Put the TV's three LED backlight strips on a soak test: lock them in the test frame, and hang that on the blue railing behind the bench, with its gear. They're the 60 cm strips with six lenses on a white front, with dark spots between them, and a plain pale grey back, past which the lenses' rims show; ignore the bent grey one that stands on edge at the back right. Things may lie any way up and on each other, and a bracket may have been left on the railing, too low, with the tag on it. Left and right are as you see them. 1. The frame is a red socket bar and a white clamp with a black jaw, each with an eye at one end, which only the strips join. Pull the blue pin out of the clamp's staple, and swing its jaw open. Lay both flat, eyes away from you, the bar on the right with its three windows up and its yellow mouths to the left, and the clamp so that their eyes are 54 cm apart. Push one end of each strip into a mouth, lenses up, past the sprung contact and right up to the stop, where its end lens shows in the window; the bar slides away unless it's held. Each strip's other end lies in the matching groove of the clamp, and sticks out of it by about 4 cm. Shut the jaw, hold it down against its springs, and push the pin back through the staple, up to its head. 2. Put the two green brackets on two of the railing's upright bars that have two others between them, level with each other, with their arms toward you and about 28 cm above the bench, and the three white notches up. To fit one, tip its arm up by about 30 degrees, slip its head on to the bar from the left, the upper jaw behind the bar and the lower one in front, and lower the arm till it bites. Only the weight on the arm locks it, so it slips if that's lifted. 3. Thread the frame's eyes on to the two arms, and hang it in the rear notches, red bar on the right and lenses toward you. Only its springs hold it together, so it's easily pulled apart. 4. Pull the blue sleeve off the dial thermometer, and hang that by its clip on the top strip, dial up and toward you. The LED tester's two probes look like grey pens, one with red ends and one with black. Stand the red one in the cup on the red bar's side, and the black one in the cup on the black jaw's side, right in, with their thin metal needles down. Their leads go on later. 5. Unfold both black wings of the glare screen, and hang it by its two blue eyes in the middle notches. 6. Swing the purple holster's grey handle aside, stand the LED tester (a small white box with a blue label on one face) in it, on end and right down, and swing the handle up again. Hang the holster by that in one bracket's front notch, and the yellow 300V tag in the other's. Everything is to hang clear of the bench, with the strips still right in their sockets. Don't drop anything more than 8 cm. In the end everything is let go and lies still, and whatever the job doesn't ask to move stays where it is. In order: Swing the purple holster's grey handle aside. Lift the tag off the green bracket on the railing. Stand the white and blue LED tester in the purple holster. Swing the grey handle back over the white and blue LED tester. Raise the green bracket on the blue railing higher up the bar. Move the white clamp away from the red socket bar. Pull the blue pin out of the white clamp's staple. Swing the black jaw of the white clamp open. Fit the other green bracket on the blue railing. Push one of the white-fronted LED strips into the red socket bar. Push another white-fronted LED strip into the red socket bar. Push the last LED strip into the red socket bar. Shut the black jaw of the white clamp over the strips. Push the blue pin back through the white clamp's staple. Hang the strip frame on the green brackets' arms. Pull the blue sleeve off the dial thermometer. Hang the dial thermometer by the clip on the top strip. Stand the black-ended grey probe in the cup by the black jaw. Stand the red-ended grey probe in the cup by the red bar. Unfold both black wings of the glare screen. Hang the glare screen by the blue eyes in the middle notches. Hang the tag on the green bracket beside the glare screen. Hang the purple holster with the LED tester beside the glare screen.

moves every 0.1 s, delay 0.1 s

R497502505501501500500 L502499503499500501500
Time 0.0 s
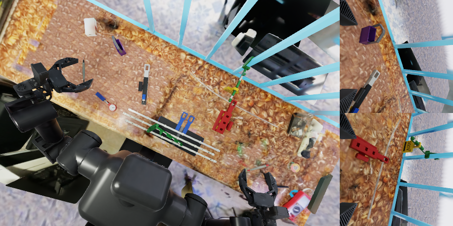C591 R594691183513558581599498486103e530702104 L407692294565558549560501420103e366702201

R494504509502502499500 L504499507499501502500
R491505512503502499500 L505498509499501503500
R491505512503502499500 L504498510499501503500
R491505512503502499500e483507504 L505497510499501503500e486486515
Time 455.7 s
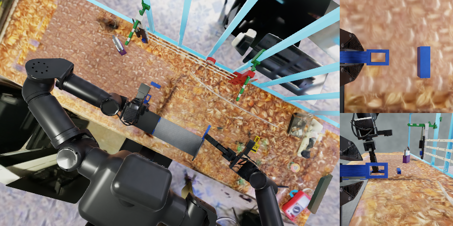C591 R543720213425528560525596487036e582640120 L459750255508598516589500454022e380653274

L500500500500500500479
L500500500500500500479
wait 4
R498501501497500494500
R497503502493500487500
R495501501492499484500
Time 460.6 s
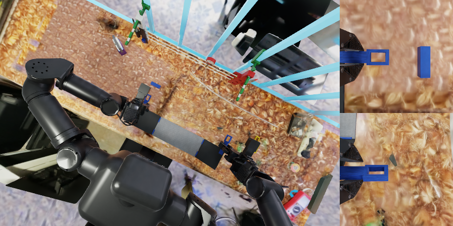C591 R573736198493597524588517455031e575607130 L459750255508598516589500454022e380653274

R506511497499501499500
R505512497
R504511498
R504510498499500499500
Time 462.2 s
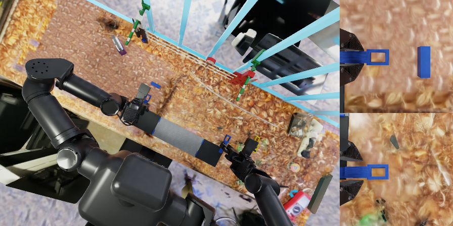C591 R578747195498598520588511454043e580615131 L459750255508598516589500454022e380653274

R498503500499500498505
R499503499499500498500
R499503499499500498500
R498502500499500498500
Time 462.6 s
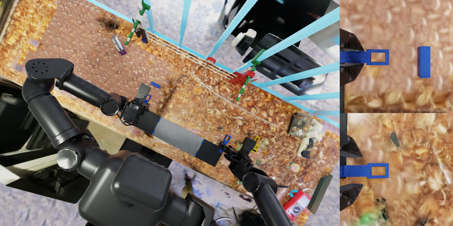C591 R578748194502598519588507454048e580616131 L459750255508598516589500454022e380653274

R499502500
R499502500499500498500
R500503500
R498502501499500498500
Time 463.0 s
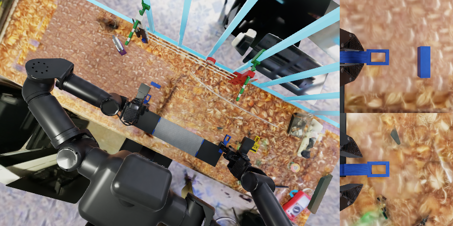C591 R579749194505598517589504454048e581617132 L459750255508598516589500454022e380653274

R499502500
R498502500499500498500
R499503499
R498502500
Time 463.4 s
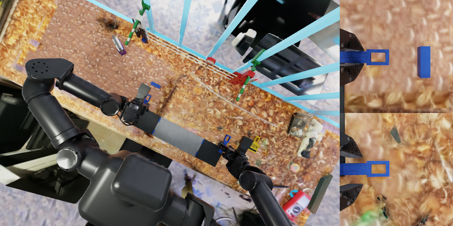C591 R579750194508599515589500453048e581618133 L459750255508598516589500454022e380653274

hold
hold
hold
R500499501500499499460
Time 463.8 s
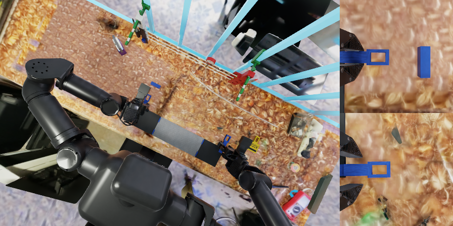C591 R579750194508599515589500453048e582618133 L459750255508598516589500454022e380653274

R500499501500500500460
R499500500500500500462
R500500499500500500480
R500500499500500500480
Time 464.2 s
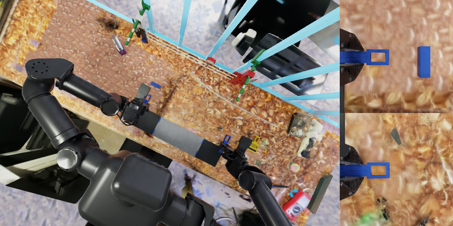C591 R578750194508598515589500454022e582618133 L459750255508598516589500454022e380653274

R500500499500500500480
hold
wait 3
R501485502502500499490 L502485502502500499490
R502471505504500498490 L503470505504500498490
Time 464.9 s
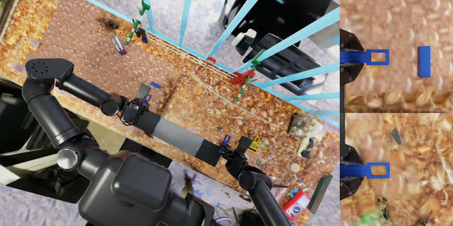C591 R578748193508598516589500454022e580616131 L459748255508598516589501454022e379652274

R506465513511500494490 L506464513510500494490
R507467518516500492490 L507466517516500491490
R503469521517500492490 L504470519517500491490
R502470524517500492490 L502471522516500492490
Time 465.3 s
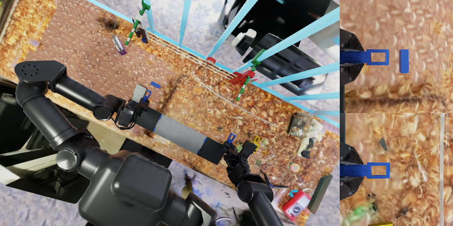C591 R581735201517592535589500454022e575609125 L461735262518592535589501454022e373651270

R499471529517500492490 L500472528516500492490
R498472533517500491490 L499472531516500491490
R495474536517500492490 L496473534516499491490
R493475537517500493490 L494474536516499492490
